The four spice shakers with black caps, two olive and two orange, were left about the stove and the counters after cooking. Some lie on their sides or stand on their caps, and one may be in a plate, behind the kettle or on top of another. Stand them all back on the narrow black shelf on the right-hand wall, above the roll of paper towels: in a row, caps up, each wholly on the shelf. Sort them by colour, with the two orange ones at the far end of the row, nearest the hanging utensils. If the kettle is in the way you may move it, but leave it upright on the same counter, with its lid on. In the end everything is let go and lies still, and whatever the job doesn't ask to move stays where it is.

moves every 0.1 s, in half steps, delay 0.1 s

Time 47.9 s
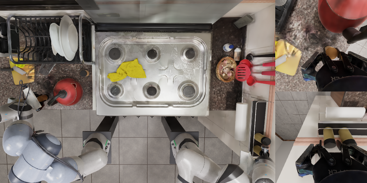C596 R661752141552586501500499600058e548722054 L338835204522597513549500413042e398686164

L504496498500500500460
L506496498500500498460
L506496498
L506496498
L506496498
L506496498
L506496498
L506496498
L506496498
L506496498
L504496496
L504496496
L504496496
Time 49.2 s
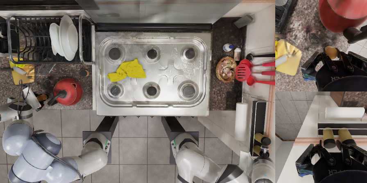C596 R661752142552586501500499600058e548723054 L338835204523597513549500413042e398687164

L502498498
L502498498
L502498498
R502496500 L502498498
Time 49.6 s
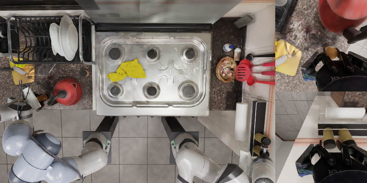C596 R661753142551586500500500600058e548722054 L338835204523596513549500413042e398687164

R502496500
R502496500
hold
hold
hold
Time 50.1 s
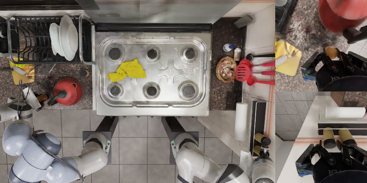C596 R661752141551586500501500600058e548722054 L338835204523596513549500413042e398686164

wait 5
L496498500
L496498500
R490486503 L496468500
R480472503 L496438500500504500490
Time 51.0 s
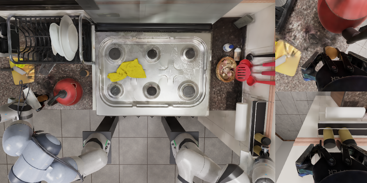C596 R661752141551586500500500600058e549722054 L338835203523597512549499413042e399685163

R478466505 L498426502
R467464512500500506500 L506410506502508496490
R455466517501500510500 L512404507502514492490
R449468521501500514500 L518402507502516492490
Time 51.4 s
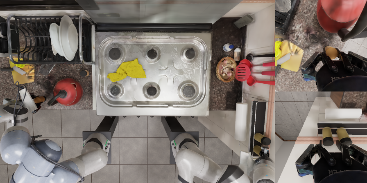C596 R657747143549587500501500600058e550721054 L338823202525596510544498410042e401681156

R447474527501502518524 L521400511501520490490
R446480529501504522524 L521400515501522490490
R446484531501504524522 L519400517501522490490
R446488533499504524508 L523402519501522490490
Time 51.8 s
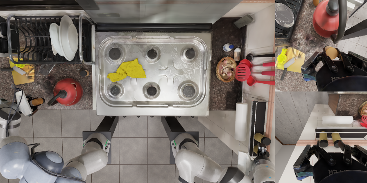C596 R648744147540592501500499600082e552718055 L342809201532594507534496406042e405677147

R446492533499504526500 L527404518501524488490
R446494533499506526500 L529406518501524488490
R446498533499506526500 L535408518503526488490
R446498533499506526500 L539410520503526490490
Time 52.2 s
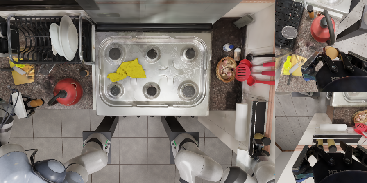C596 R639743153528596501502499600082e556712057 L348795201540592503523494403042e408675141

R446500531499506526500 L541412522505528490490
R446500531499506526500 L547414521505528488490
R446502531499506526500 L551414523507528488490
R448502531499504524500 L553418523507528488490
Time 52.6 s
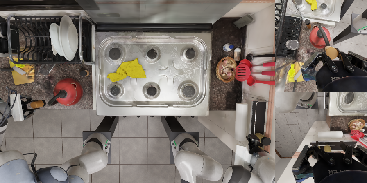C596 R630744158514599501503499600082e560707059 L355783201547589500511494401042e411673135

R448502531499504524500 L557420525507530488490
R446504533499506526500e509464526 L561422525507530488490
R446504533499506526500e509464526 L562424527509528487490
R448504531497506526500 L566428526509528487490
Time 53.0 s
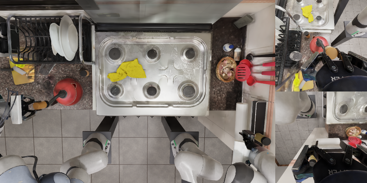C596 R622745163501600501504499600082e563702062 L365772202553585496498496400042e413672131

R448506531497506526500 L570430526511528487490
R448506531497506526500 L574430528511528485490
R448506533499506526500 L578432530513526485490
R448506533499506526500 L582434533513526483490
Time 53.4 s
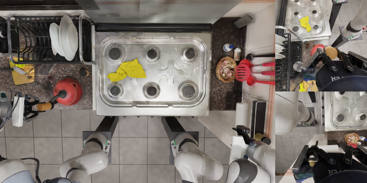C596 R613746169488599500505501600082e565698066 L376763201558581490485499401042e415672127

R450506533499506526500 L584436537515524481490
R450506531500506528500 L588438537515524481490
R450508533500506528500 L590440539517522479490
R450508533500506528500 L590442537517522479490
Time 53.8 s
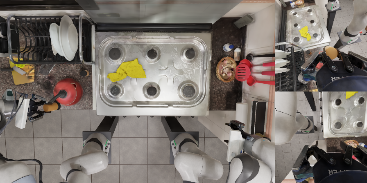C596 R604748174476597499506502600082e568694069 L388756202563576486474504403042e417672123

R450508533500506528500 L594444537517522479490
R452510535502508528500 L596448535517522479490
R452510537502508528500 L598450534519520479490
R454512539502508528500 L602454532519520477490
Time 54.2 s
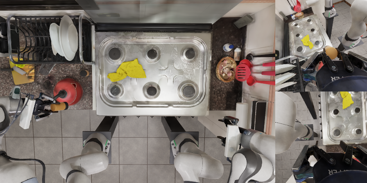C596 R596749178462593498506505600082e572691072 L400749204568571483465511407042e418672121

R452514541502508528500 L606458530519520477490
R452518541502508528500 L608462528519520477490
R450520541502508528500 L610466528519518475490
R450520539502508528500 L610468526519518475490
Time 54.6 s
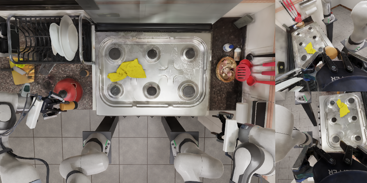C596 R587750183450587498507507600082e575688075 L414744206573565480458520412042e419672119

R450520539501508526500 L610468526519518475490
R450520539501508526500 L610470526519518475490
R450520539502508528500 L612472526521516475490
R450520539502508528500 L612474524519516475490
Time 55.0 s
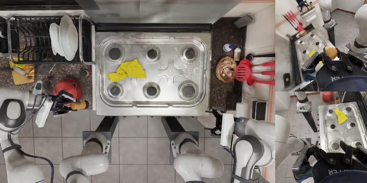C596 R579752189439579497506509599082e579685080 L429741207578559477452530417042e420672118

R452522539502508528500 L612480524520514473490
R452522537502508528500 L612482526520514473490
R452522537502508528500 L612486528521512475490
R452522537504508528500 L612492530523510475490
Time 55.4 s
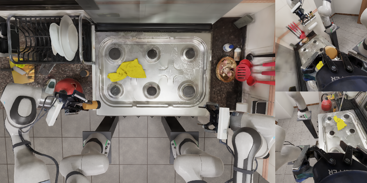C596 R570754194429570497507512599082e582682084 L444739207582551473450541424042e420672117

R452522537504506528500 L612494532523510475490
R454522537506506528500e512482537 L612496530523510475490
R454522537506506528500e512482541 L610500530521508475490
R454524537506506528500 L610502530520508473490
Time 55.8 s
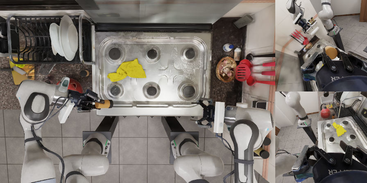C596 R561755199420560497507514599082e585679090 L458739208585544471449552431042e421672117

R456524537505504526500 L610506532520508473490
R454526537505504526500 L608512534520506473490
R454526537505504526500 L608518536520506473490
R456526535504506528500 L606522538518506473490
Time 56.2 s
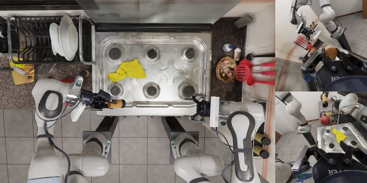C596 R552757203413549497506516599082e587677098 L473741208588537470452563439042e421672119

R456526533503506526500 L604530540518506471490
R456526533503506526500 L605536542518506471490
R456526533505506526500 L605540544516506471490
R456526533505506522500 L603546544516504473490
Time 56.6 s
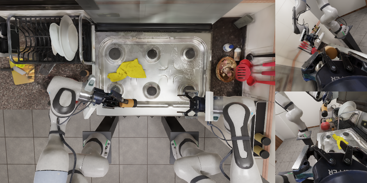C596 R543759208407536497504518598082e589674108 L487744208590529468458574447042e422671124

R456528531505508520500 L603552544516504473490
R458528528505508516500 L601554542516502473490
R457526526505508512500 L598558540516502473490
R459526522506506508500 L594560539515500477490
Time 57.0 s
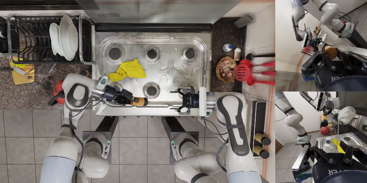C596 R535762211404528497503520598082e589672117 L499751209592521466465582455042e425672133

R463524520506506504500 L586558539513500479490
R471520518508506502500 L574548538509498483490
R481518515508506500500 L566536540507496488490
R489514513508506500500 L561526543506496492490
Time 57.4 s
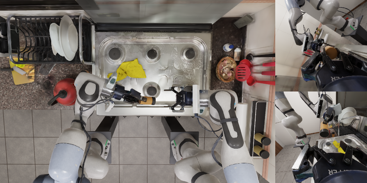C596 R528764213403526497502520598082e587672122 L508758209592516465470586459042e428672141

R493512512508508500500 L556520541504496494490
R497510512508508500500 L552516541504496494490
R499512510508508500500 L550516539504496494490
R500512508508506500500 L546518539504494494490
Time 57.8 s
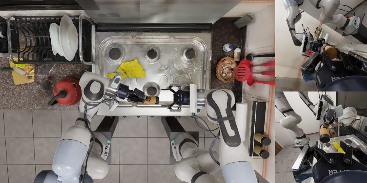C596 R525765214403526497502520598082e587672123 L512760209592516465470586460042e430673143

R500512508506506500500 L546518539504494494490
R500512508506506500500 L544518538504494494490
R500512508506508500500 L542514538502496494490
R502512508508508500500 L540512538502496494490
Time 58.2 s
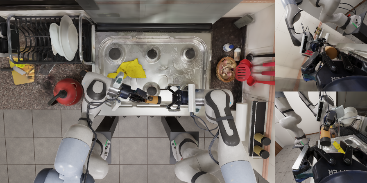C596 R524765214403525497502520598082e587672123 L515761209592515465470587460042e430673144

R504512508508508500500 L536510538502496496490
R508510506508506500500 L534510538502494496490
R510510505508506500500 L530510538502494496490
R510510505508506500500 L530508536502494494490
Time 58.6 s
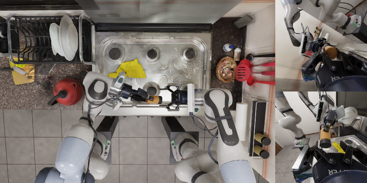C596 R523765214403525497502520598082e586672124 L516761210592516465470587460042e431674145

R510510505506506500500 L530508536502494494490
R508508504506506500500 L530508536502494494490
R508506502504506500500 L526512531
R508502500 L517512521
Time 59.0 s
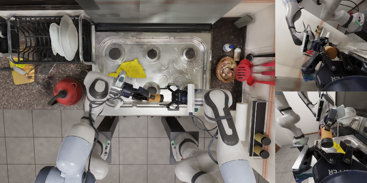C596 R524767215404526499504517598082e586672124 L519761213593514467473588460042e432674147

R506498498 L507508512
R506494498 L500504506
R504492500 L498496500
R502492498 L496492496
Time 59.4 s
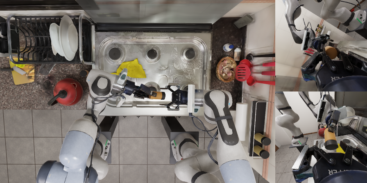C596 R524768215404526501505517598082e586672124 L520763215593513467473588460042e433675150

R500492498 L496492494
R500492496 L496492494
R500492496 L496492494
R500492496 L496492494
R500494496 L496492494
R500496496 L496492494
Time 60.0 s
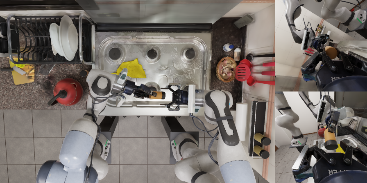C596 R524767215403526501505516599082e587672123 L520763215593513467473588460042e433675150

L496494494
L496496494
L496498492
L496500494
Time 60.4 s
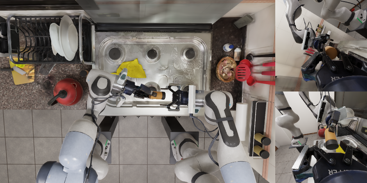C596 R524766215403526501505516599082e587672122 L520762215594513467474588461042e433675149

L496502496
hold
hold
hold
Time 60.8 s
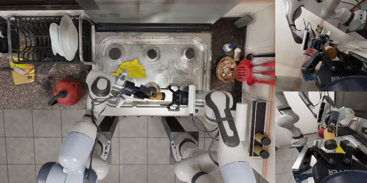C596 R524766215403526501505516599082e587672122 L519762214594513468474588460042e432675149

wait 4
R500502500498498500460
R500502500498498500460
R500502500498498500460
R500502500498498500460
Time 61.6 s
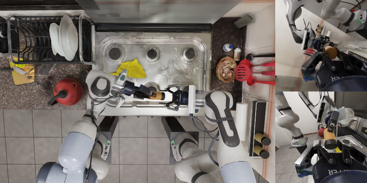C596 R525766215403526501506516599046e587672122 L519762214594513467474588460042e432675149

R498502500498498500460
R498502498498498500460
R498502498500498500460
R498502498500498500460
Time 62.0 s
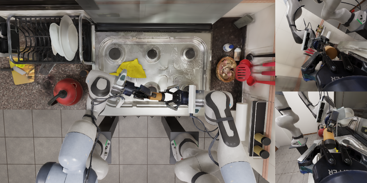C596 R525766215403526501506516598043e587672122 L519762214594513467474588460042e432675149

hold
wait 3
L500500504500500502540
L500500504500500502540
L500500504500500502540
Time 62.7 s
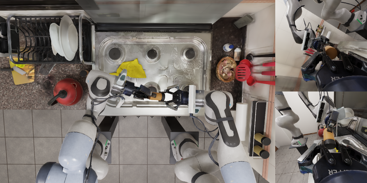C596 R524766214403525501505517598043e587672122 L519762214594513467474588460049e432675149

L500502502500500502539
R502502506 L502504496500502502527
R502502508 L502504494500502502514
R502500508 L502504494
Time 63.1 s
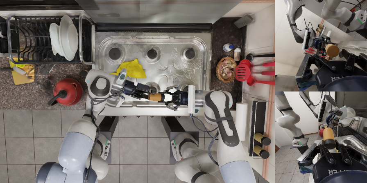C596 R524766214403525500504517598043e587672123 L519762215594513468474588460087e432675149

R502500508 L502504494
R502500506 L502504494
R502502504 L502504494
R502502504 L502504494
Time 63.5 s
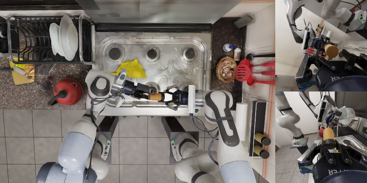C596 R524766214403525500504517598043e587672123 L519762215594514467473588460088e432675149

R502502502 L504502496
L504502496
hold
R524494499500500498490 L472498506
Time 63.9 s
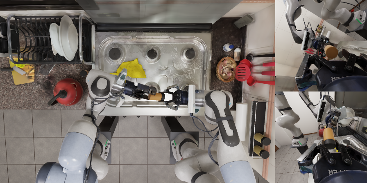C596 R524766215403526500505517598043e587672123 L520762214593514467473588460088e432675149

R550486495 L443494513500500502500
R554482495500500496490 L435490518
R568472490499502490490 L417482519502498508500
R573464484499502484490 L409478513503498514500
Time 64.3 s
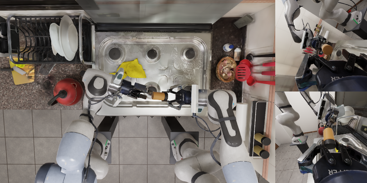C596 R531768215405530500505515599043e588672121 L512764216593518467469587461088e431674148

R577452478501502478490 L402474510505496518500
R579442471503502474490 L400472508505496520500
R578440468502502472490 L398474504505494524500
R576442464504504470490 L400480500505494524500
